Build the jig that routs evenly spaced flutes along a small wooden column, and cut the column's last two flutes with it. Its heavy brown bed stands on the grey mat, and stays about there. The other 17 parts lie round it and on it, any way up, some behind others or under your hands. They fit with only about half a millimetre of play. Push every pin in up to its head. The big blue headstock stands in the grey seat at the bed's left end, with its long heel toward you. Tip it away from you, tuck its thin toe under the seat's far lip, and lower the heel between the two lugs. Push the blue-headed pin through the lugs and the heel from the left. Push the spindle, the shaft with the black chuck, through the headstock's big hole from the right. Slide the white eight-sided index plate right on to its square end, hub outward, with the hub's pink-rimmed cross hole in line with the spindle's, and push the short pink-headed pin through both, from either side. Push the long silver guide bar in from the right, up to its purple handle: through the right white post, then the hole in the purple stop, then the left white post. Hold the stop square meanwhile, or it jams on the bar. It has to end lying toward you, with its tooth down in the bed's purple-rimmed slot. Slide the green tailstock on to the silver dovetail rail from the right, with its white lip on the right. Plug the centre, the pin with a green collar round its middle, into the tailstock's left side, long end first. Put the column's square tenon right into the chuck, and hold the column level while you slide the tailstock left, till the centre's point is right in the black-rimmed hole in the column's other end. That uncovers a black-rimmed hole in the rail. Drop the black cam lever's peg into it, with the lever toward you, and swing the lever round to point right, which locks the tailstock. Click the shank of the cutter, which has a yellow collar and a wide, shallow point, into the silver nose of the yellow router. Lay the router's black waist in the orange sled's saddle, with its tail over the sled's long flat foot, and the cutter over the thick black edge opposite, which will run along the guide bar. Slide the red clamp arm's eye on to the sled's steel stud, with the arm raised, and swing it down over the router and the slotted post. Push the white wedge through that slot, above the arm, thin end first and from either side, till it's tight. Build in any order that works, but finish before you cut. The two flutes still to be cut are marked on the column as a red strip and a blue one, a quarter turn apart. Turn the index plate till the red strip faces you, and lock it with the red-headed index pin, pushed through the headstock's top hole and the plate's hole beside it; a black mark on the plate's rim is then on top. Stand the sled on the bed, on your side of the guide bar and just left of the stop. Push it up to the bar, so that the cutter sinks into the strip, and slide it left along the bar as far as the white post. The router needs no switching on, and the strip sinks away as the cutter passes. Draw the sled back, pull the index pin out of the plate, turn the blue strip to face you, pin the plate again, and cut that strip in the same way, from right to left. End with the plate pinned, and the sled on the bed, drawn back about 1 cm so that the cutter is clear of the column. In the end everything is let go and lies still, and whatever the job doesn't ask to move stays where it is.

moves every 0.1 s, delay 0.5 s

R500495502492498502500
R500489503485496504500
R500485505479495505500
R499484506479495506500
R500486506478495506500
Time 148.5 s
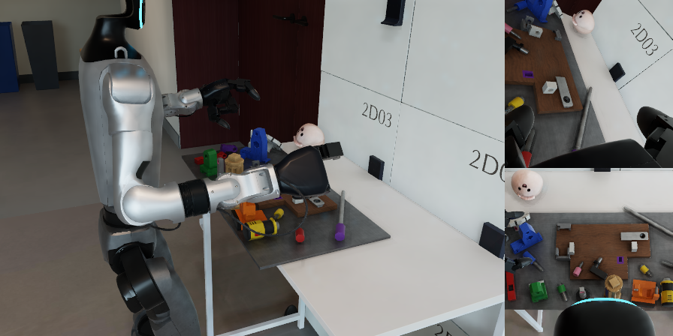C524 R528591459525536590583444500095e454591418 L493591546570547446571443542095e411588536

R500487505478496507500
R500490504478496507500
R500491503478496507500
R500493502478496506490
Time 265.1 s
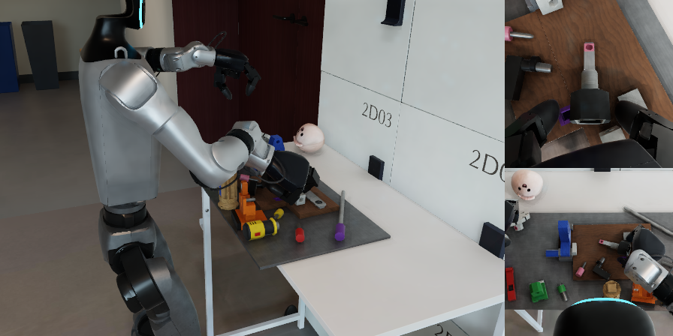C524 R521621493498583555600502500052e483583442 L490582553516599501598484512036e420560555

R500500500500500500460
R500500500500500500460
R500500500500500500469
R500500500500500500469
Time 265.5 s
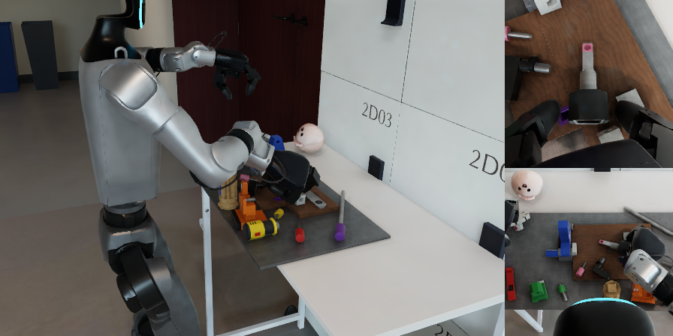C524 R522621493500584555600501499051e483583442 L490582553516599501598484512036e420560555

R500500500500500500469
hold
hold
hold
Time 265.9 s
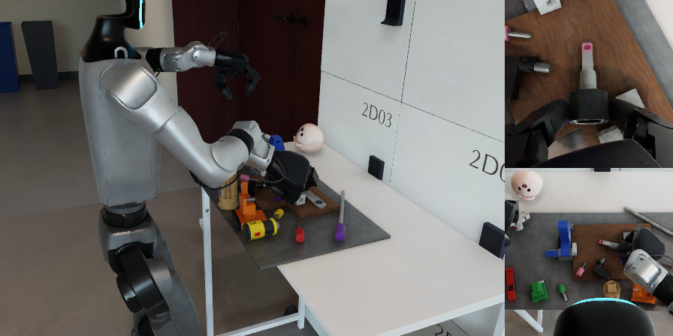C524 R522621493500584555600501499034e483583442 L490582553516599501598484512036e420560555

hold
R500490501
R500481501
R501477508503496501490
R501480514505492502490
R502487522507487503490
R500493529509483503490
R502496530509482503490
R503496528509483502490
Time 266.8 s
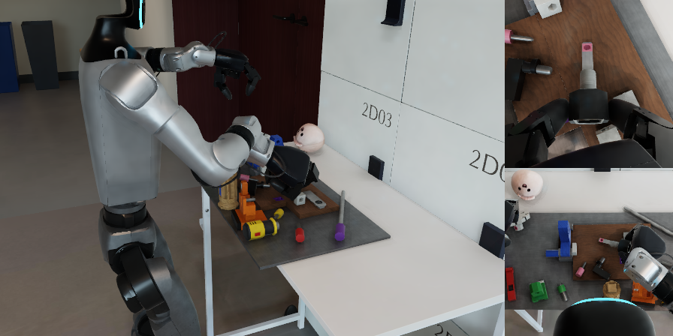C524 R522617493500584554600500500034e484582443 L490582553516599501598484512036e420560555

R504496519506489501490
R504497516505491501490
R503497515505491501490
R503496515505491500490
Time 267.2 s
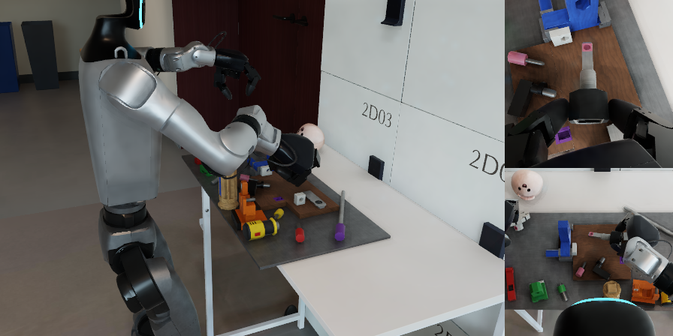C524 R523612501489579560599502516034e488577444 L490582553516599501598484512036e420560555

R503497513505493500490
R502497509503496500490
R502500505502498500490
R502503503
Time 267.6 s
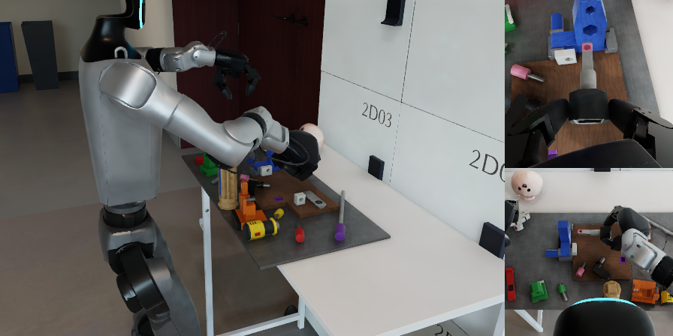C524 R524611509479575563595502530034e490574446 L490582553516599501598484512036e420560555

R502505503
R501506502502499500490
R501506501
R501503501
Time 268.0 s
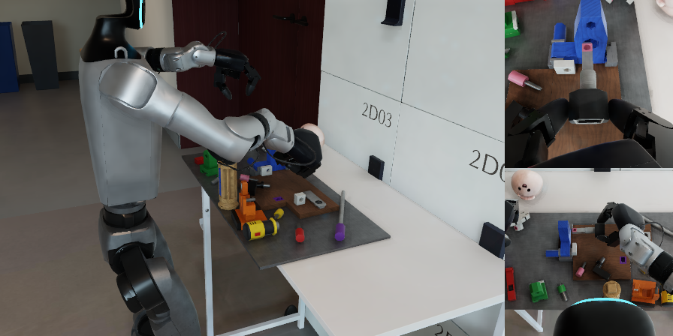C524 R524611512473572564593501537034e490573448 L490582553516599501598484512036e420560555

hold
hold
hold
hold
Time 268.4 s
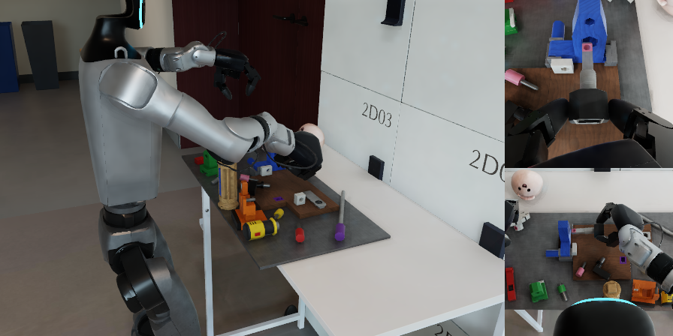C524 R524614513473572564592501538034e489574449 L490582553516599501598484512036e420560555

R499491498508499500490
R498483495516497500490
R497481495523497500490
R496483498526496500490
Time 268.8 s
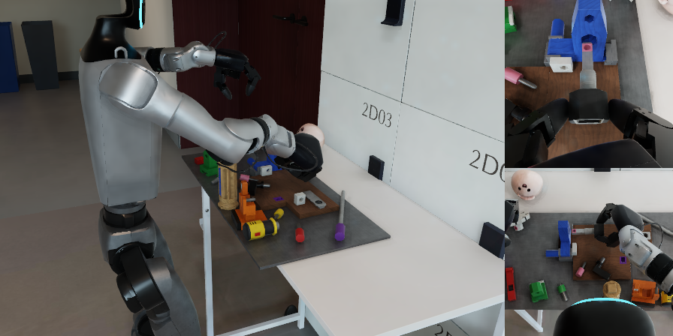C524 R525614513473572564592500538034e489574449 L490582553516599501598484512036e420560555

R496488499526496500490
R498490497526496499490
R500495496524497499490
R501498495521497498490
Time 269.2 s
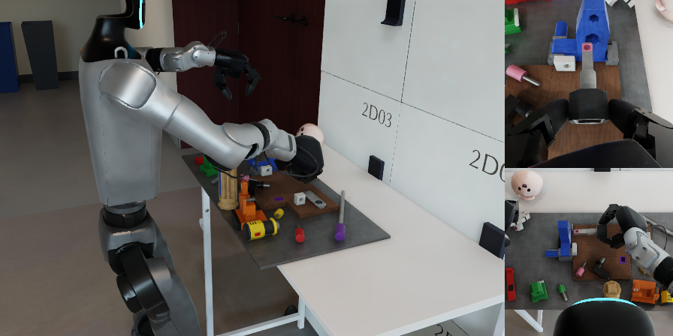C524 R524612510472564572591496540034e488576444 L490582553516599501598484512036e420560555

R501499496518498498490
R501499496511499499490
R501498497506500499490
R501498498
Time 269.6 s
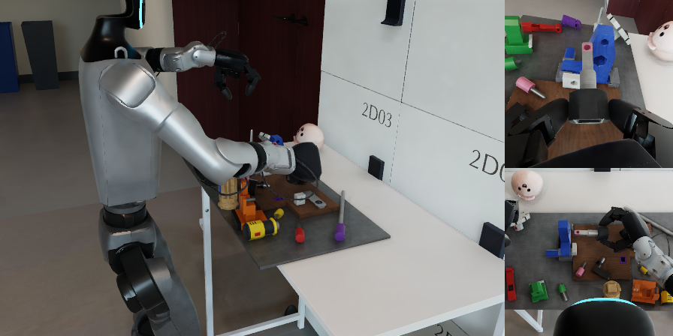C524 R522611510467543584590486542034e485581439 L490582553516599501598484512037e420560555

R501499499
hold
hold
hold
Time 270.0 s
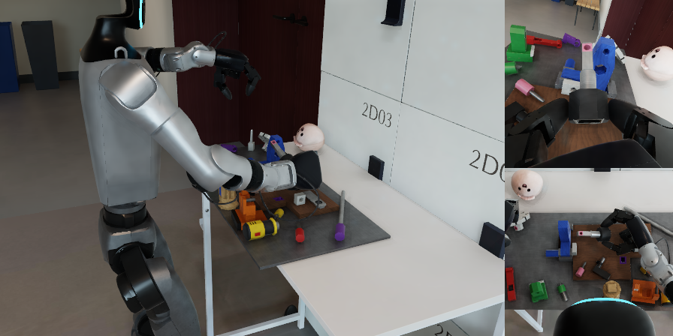C524 R522611509466528589588477541034e482584440 L490582553516599501598484512037e420560555

hold
hold
R502500501493501501490
R503501503486503501490
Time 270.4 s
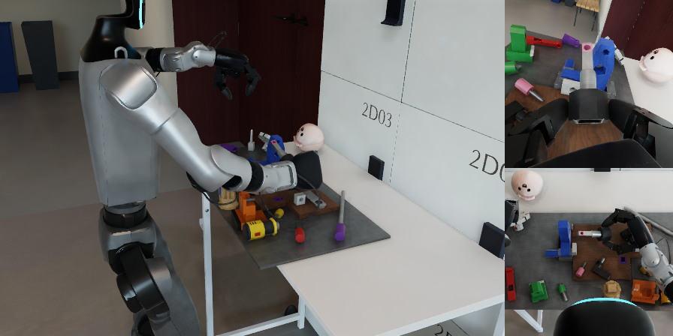C524 R522611509466528590588476541034e482584440 L490582553516599501598484512037e420560555

R503503504480504501490
R501504505479503501490
R503505504479503501490
R504506503479504500490
R504506502478504500490
R503506502478504500490
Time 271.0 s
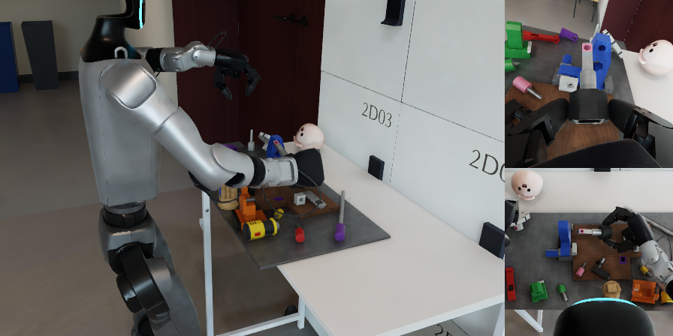C524 R523611509468538587589482541034e484582440 L490582553516599501598484512037e420560555

R502506503482504501490
R501507504487503501490
R501507503490503500490
R502505500493502499490
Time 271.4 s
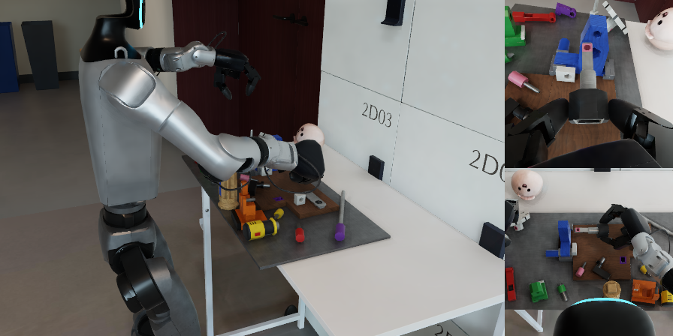C524 R524611511471556578591490541034e487578442 L490582553516599501598484512037e420560555

R503502499496501499490
R503500498
R503499499
R502499500
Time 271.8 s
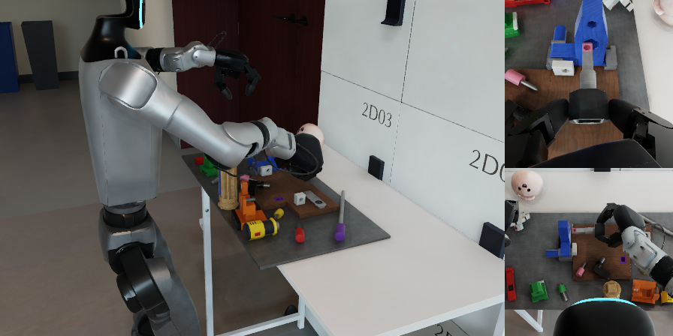C524 R524613513472568567592499539034e489575447 L490582553516599501598484512037e420560555

R502499500
hold
hold
hold
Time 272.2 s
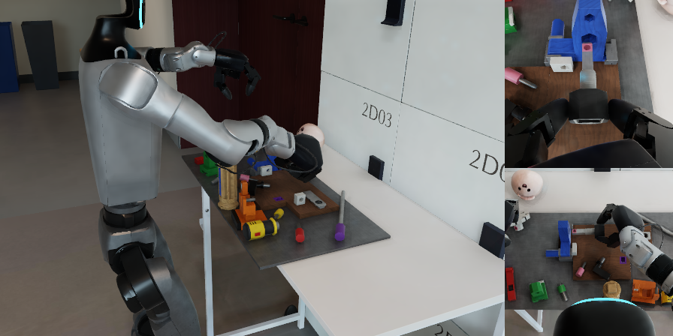C524 R524614513473571565593500538034e489575449 L490582553516599501598484512037e420560555

R500500501
R500500503501499500490
R500500503
R500500503
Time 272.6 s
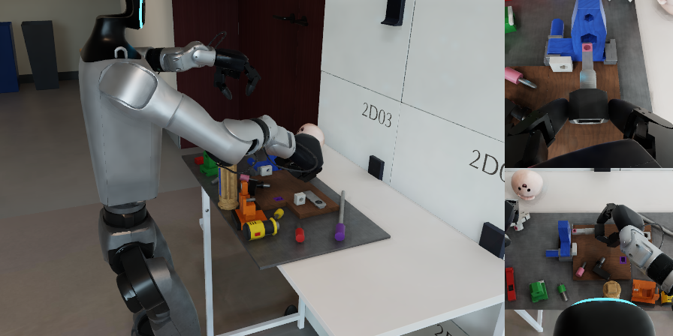C524 R525614513473571565593500538034e489575449 L490582553516599501598484512037e420560555

R499500502
R499500502
R500500502
R500501503
R500500504
R499500504
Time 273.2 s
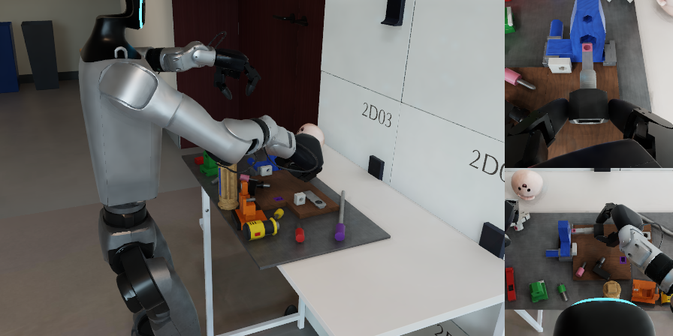C524 R525614513473571565592500538034e489575450 L490582553516599501598484512037e420560555

R499500503
R498500503
R498499504
R499499504
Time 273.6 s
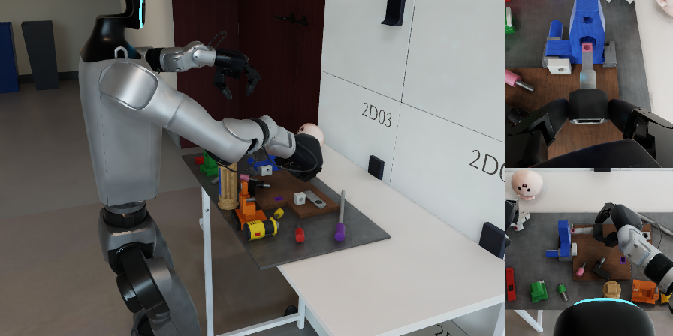C524 R525614514473571565592500538034e489575451 L490582553516599501598484512037e420560555

R498500504
R497500504
R498500503
hold
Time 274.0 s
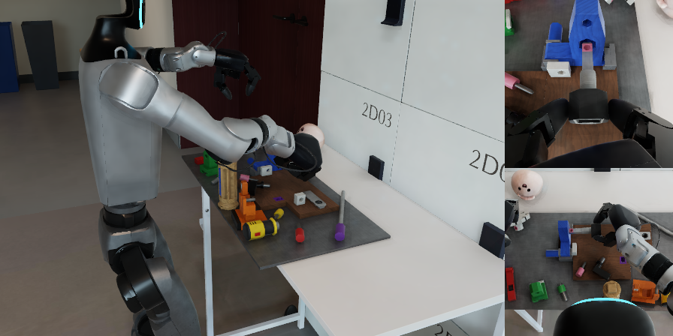C524 R524614515473571565592500539034e489575452 L490582553516599501598484512037e420560555

hold
hold
hold
R498499500498502499490
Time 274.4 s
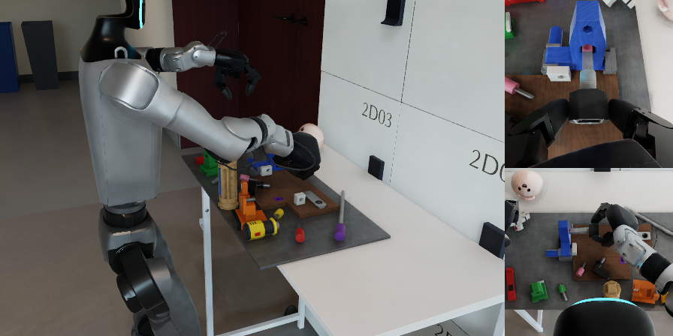C524 R524614517473571565592500539034e488575452 L490582553516599501598484512037e420560555

R496498501497504499490
R497497503497501499490
R500497504497497500490
R501500505501494501490
R501504504503493502490
R499504503506497502490
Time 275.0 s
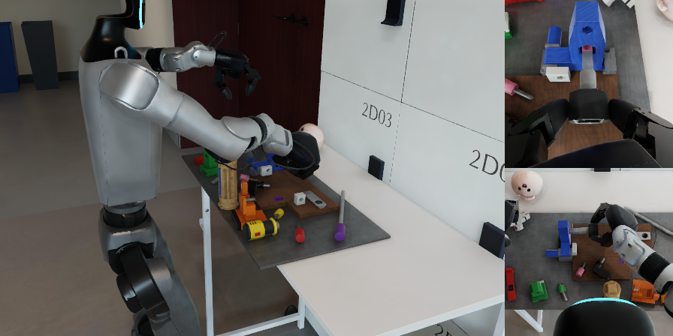C524 R523614517475573564593499537034e488574453 L490582553516599501598484512037e420560555

R497505502507501503490
R495502502504505502490
R494499502501507501490
R495497503497505500490
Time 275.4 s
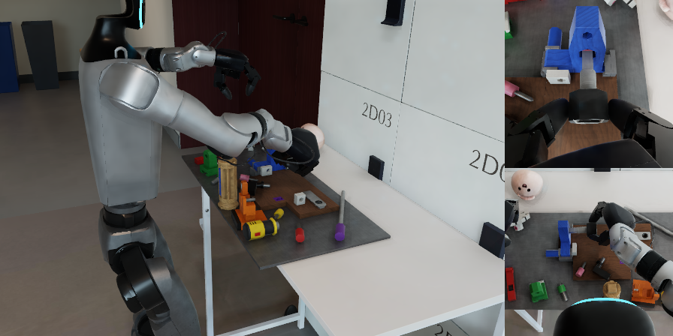C524 R523613518473573562592500540034e489573454 L490582553516599501598484512037e420560555

R496496503495503499490
R498498503498499500490
R499501504501496502490
R499502503502496502490
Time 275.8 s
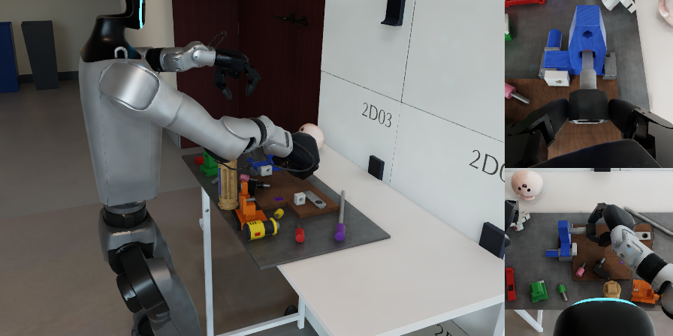C524 R523614519474570566592498538034e488575454 L490582553516599501598484512037e420560555

hold
hold
hold
hold
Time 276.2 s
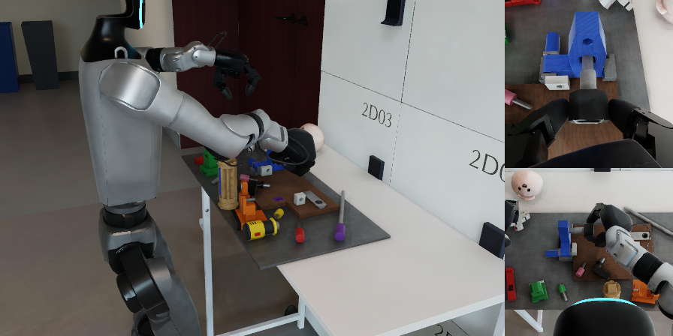C524 R522614520475573564593499537034e488574456 L490582553516599501598484512037e420560555

R499499501499502499490
R497499501498505499490
R498498502497502499490
R500497504498497500490
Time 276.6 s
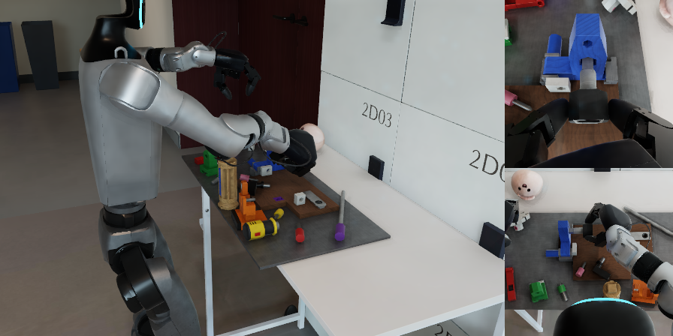C524 R522614520473572564592500539034e488574456 L490582553516599501598484512037e420560555

R501500504501494501490
R501503504503494502490
R499503504506497502490
R497503503506501503490
R495501503504505502490
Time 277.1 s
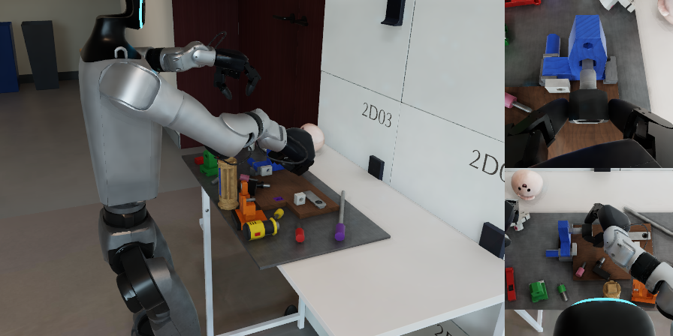C524 R522613521475574563593500538034e487574457 L490582553516599501598484512037e420560555

R495499503501508501490
R495498503497506500490
R496497503495503499490
R498498503497499500490
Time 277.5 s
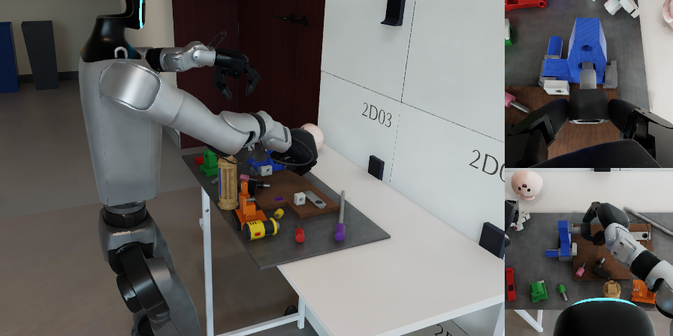C524 R522615522471570565591499542034e487574458 L490582553516599501598484512037e420560555

R499500504501496501490
R499501503502497501490
R499501502
hold
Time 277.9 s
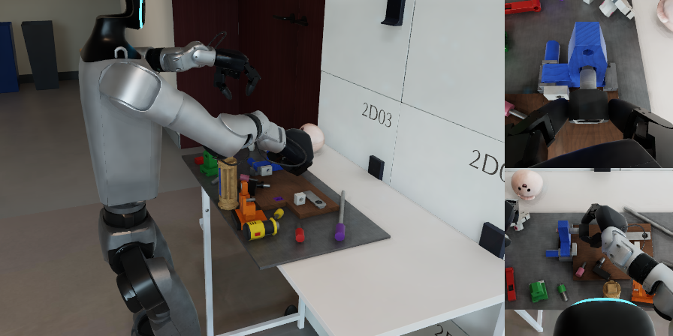C524 R521614523475571566593499536034e487575458 L490582553516599501598484512037e420560555

hold
R498500501499502500490
R497499502498504500490
R498499503497501499490
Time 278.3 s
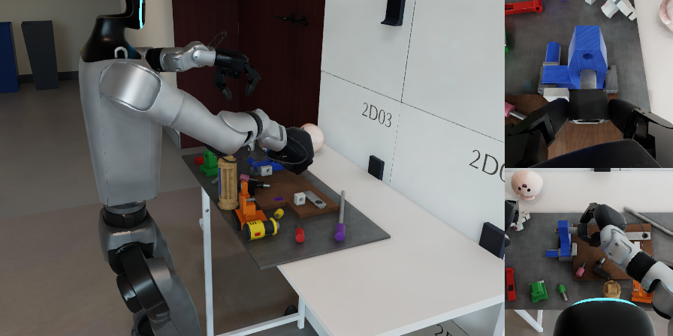C524 R521614523474571565592500538034e487574459 L490582553516599501598484512037e420560555

R499498504497497499490
R500500504500494501490
R501501504503493501490
R499502504506497502490
R499502503507501502490
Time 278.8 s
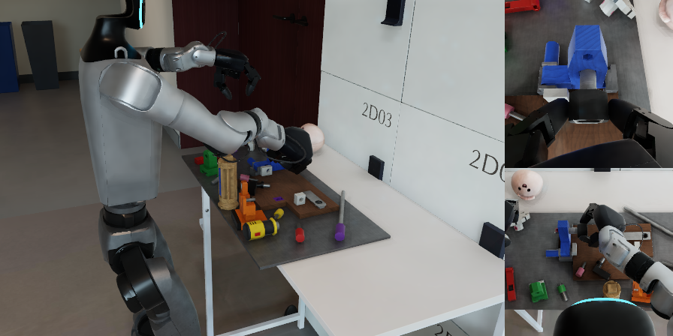C524 R521614524476573564593499536034e486574460 L490582553516599501598484512037e420560555

R497500502504505502490
R496499502501508501490
R497499503498504501490
R499499503497499500490
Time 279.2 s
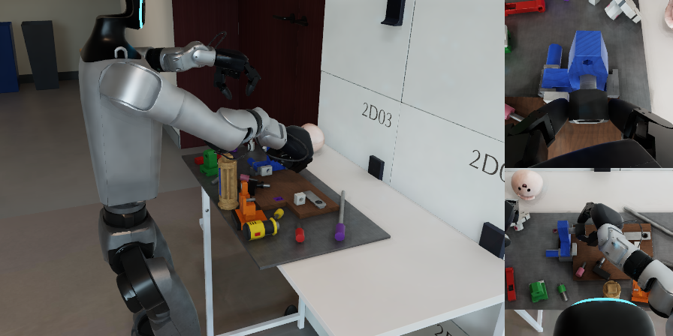C524 R520614525471572563591500542034e486573461 L490582553516599501598484512037e420560555

R499499502498498500490
hold
hold
hold
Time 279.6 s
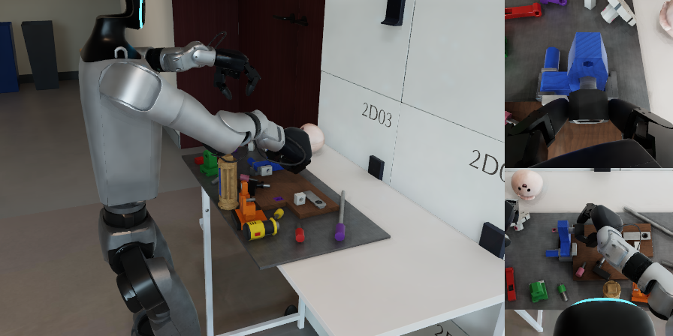C524 R520614526474570566593499537034e486574461 L490582553516599501598484512037e420560555

hold
R500500501500499500530
R500500501500499500530
R500500500500500500527
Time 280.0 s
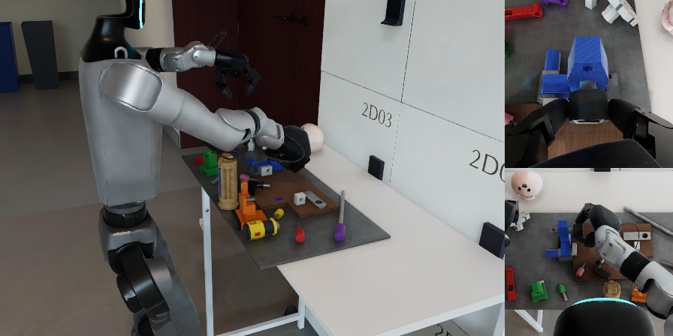C524 R519614526473571565592500538034e486573462 L490582553516599501598484512037e420560555

R500501499500500500517
R500501499500500500512
R500501499500500501509
R501501499500500501507
R501501499500501500506
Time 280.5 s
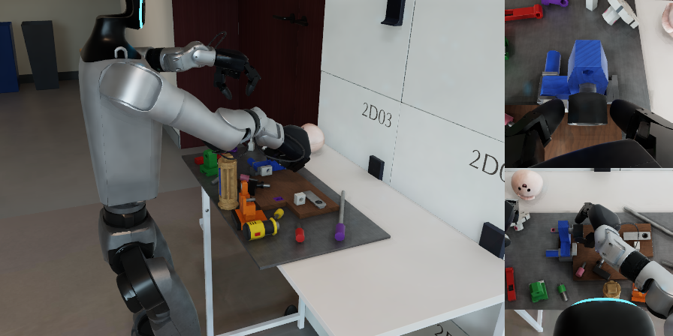C524 R519614527473571565592499539045e486573462 L490582553516599501598484512037e420560555

R501501499500501500506
R500500500500500500505
R503490492500500500505
R506481484500500500505
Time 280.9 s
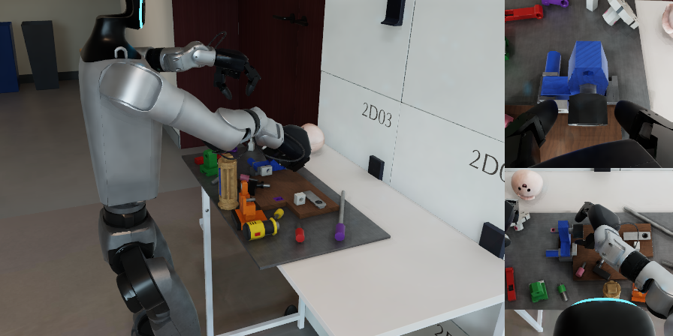C524 R519614527473571565592499539054e486573462 L490582553516599501598484512037e420560555

R506467484497495497496
R500459491494490496500
R499454495490486493491
R497455495487485492493
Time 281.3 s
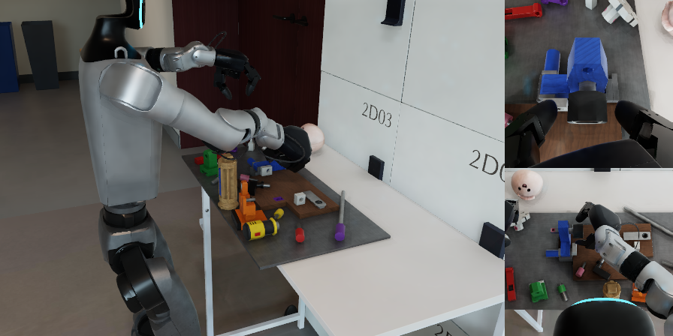C524 R520614526473572565592499539055e486573461 L490582553516599501598484512037e420560555

R498462495486485491486
R500470493486486490488
R502482492486486490483
R504489493487485489488
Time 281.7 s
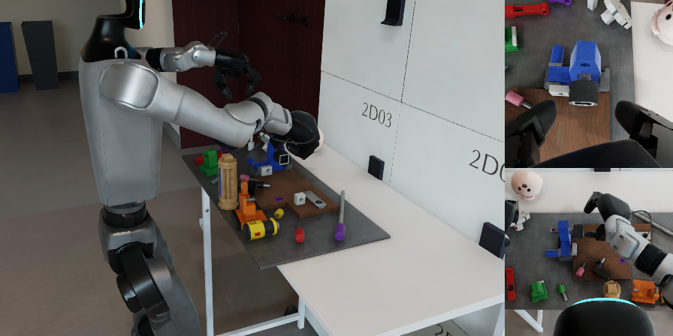C524 R523602521474576559589496545054e491567455 L490582553516599501598484512037e420560555

R504495494487485489484
R505497494487485489488
R506498493487485488483
R508498492488486488488
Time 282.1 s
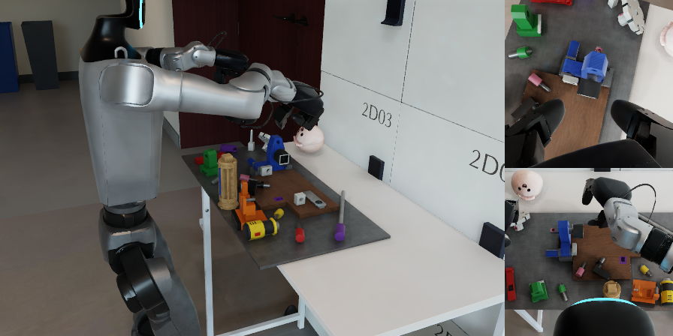C524 R522588519474589539578495563039e495555454 L490582553516599501598484512037e420560555

R508500493488486488487
R508501493488486488491
R508509493488486488487
R507517494488486488492
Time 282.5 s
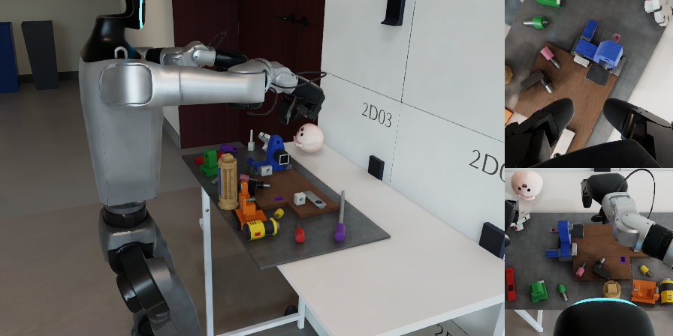C524 R522587517479595521565498576024e495550454 L490582553516599501598484512037e420560555

R507527494489487489500
R507535495489488489500
R507528496493491492500
R508524497494493492500
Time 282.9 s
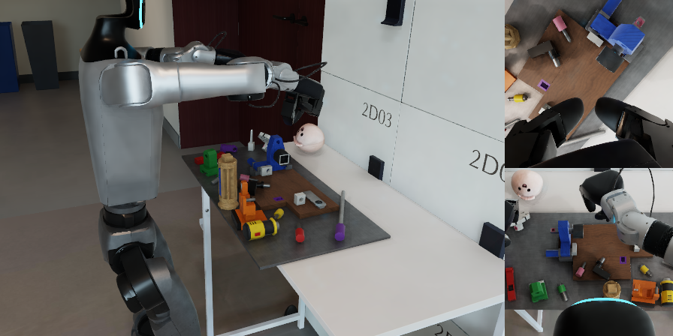C524 R523589515489599503549503587007e495547454 L490582553516599501598484512037e420560555

R509522496495494493500
R507522497495495494500
R508518497497496495500
R507513498498497495500
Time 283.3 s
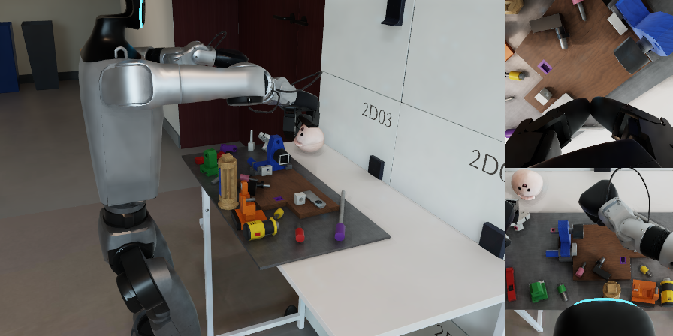C524 R523601513502599487532512594000e495551456 L490582553516599501598484512037e420560555

R506507498499499497500
R505505500499500497500
R504505502
R504506503
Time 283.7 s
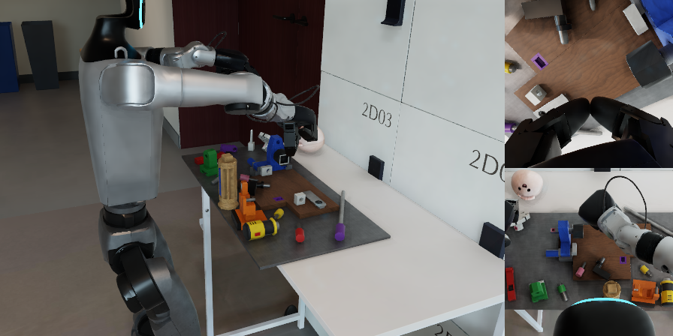C524 R524608512509598481526516595000e494554458 L490582553516599501598484512037e420560555

R505505502
R505505502500501498500
R504505502
R504503501
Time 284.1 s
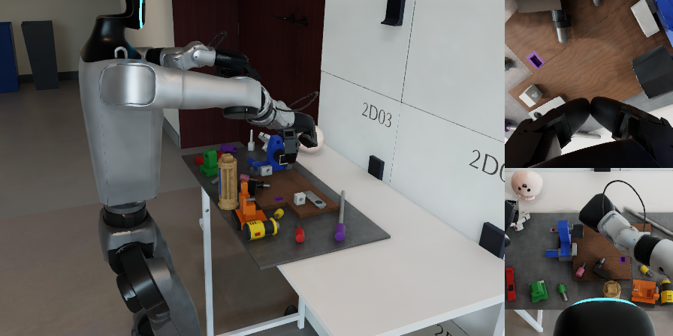C524 R524612512512597479523517596000e493557459 L490582553516599501598484512037e420560555

R504501500
R503500500
R503500500
R502499500
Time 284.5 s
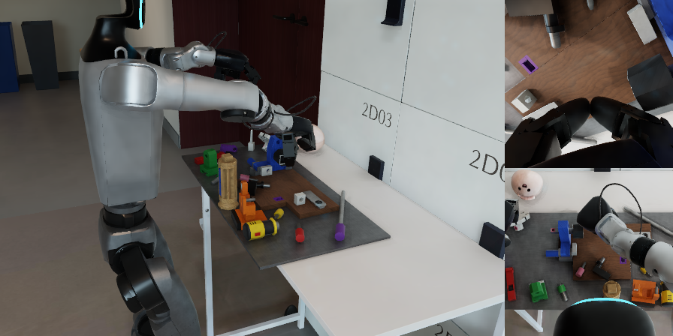C524 R524615513513597479523518596000e492559461 L490582553516599501598484512037e420560555

R503499500
R502499500
R502499500
hold
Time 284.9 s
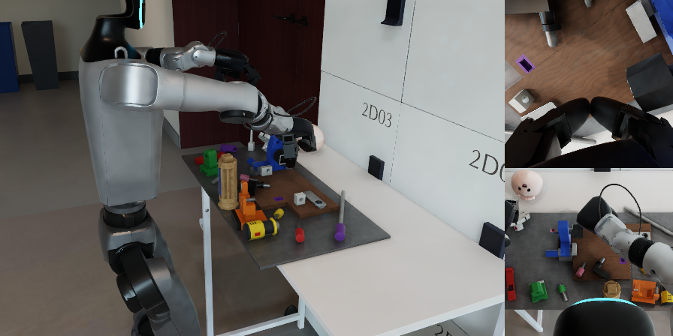C524 R524615513514597479523518596000e492559462 L490582553516599501598484512037e420560555

hold
hold
R500499502
R499500505
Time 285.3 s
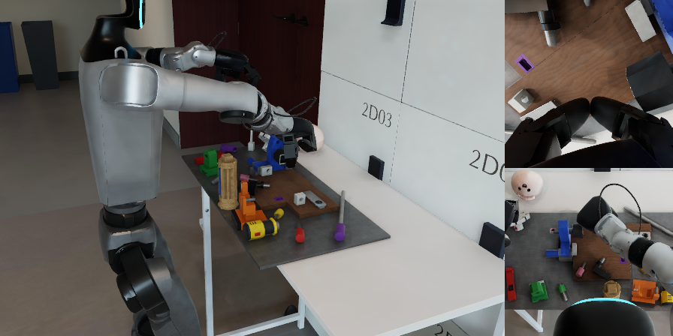C524 R524615513514597479523518596000e491560462 L490582553516599501598484512037e420560555

R498499508
R497499508
R496499508
R496499509
R497499506
R498499503
R498499502
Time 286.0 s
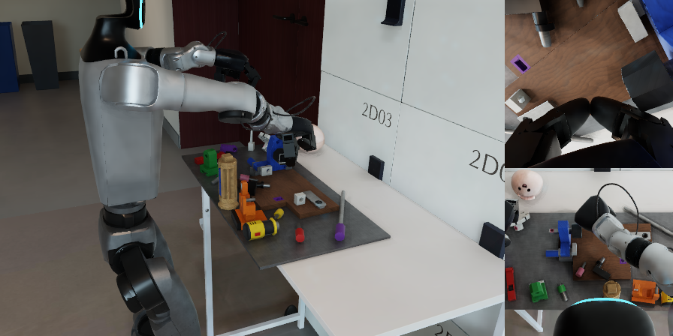C524 R524615515515597479524517596000e491560464 L490582553516599501598484512037e420560555

R498499501
R498500501
R498499502
R498499502
